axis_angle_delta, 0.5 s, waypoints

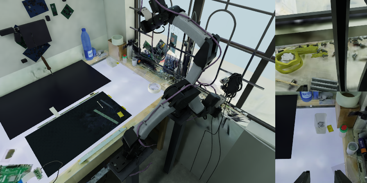R 368 -220 406, 81 0 -58, 1 -100 1, 20. L -145 -382 17, -14 -86 -49, -99 16 0, 23. Camera -330 493 856, 52 -51 -69, -70 -72 0

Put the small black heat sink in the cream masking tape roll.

right position: 0.0 0.0 0.0; rotation: 0.05 -0.10 -0.99 0.1; gripper: 2.0
left position: 0.9 11.0 4.9; rotation: 0.73 -0.07 0.68 8.3; gripper: 1.6
